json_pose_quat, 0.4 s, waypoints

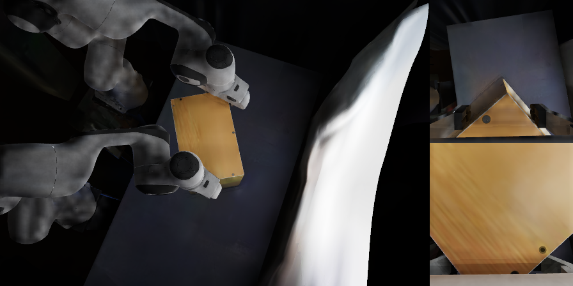R 403 -26 243, -2 2 -100, 99 -16 -2, 78. L 389 271 254, 1 3 -100, 99 -15 0, 78. Camera 532 -144 1301, -9 24 -97, 94 35 0
{"right": {"position": [0.403, -0.026, 0.243], "rotation": [0.015, -0.762, -0.648, 0.000], "gripper": 0.078}, "left": {"position": [0.389, 0.271, 0.254], "rotation": [0.008, -0.757, -0.653, -0.013], "gripper": 0.078}}

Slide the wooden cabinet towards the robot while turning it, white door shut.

{"right": {"position": [0.420, -0.018, 0.243], "rotation": [0.036, -0.662, -0.748, -0.026]}, "left": {"position": [0.309, 0.247, 0.254], "rotation": [0.063, -0.659, -0.747, -0.053]}}
